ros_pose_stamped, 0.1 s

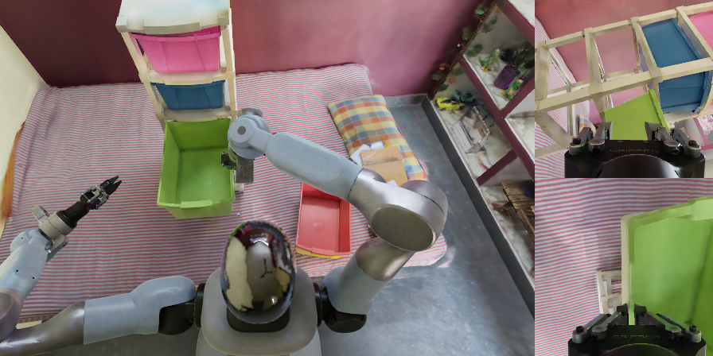R 398 84 530, 33 22 -92, -8 98 20, 8. L 397 475 454, 76 -65 0, -17 -20 97, 43. Camera -111 -1 1313, 52 -3 -86, -1 -100 2
right_pose: {position: {x: 0.3978, y: 0.0841, z: 0.5303}, orientation: {x: -0.023, y: 0.979, z: 0.108, w: 0.169}}
right_gripper: {position: 0.0084}
left_pose: {position: {x: 0.3969, y: 0.4745, z: 0.4535}, orientation: {x: 0.676, y: 0.211, z: 0.378, w: 0.596}}
left_gripper: {position: 0.0429}

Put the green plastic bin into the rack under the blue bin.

right_pose: {position: {x: 0.4074, y: 0.0884, z: 0.5314}, orientation: {x: -0.022, y: 0.980, z: 0.114, w: 0.164}}
right_gripper: {position: 0.0000}
left_pose: {position: {x: 0.3969, y: 0.4745, z: 0.4536}, orientation: {x: 0.676, y: 0.211, z: 0.377, w: 0.596}}
left_gripper: {position: 0.0434}
